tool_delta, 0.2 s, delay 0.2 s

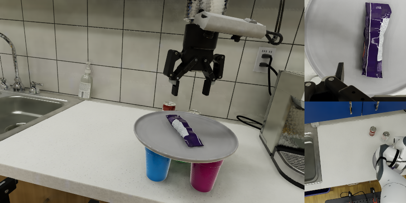R 106 108 430, -1 100 3, -94 0 -34, 88. Camera 333, 3 30 96, 100 -9 0

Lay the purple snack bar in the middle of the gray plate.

R506506497499503501501
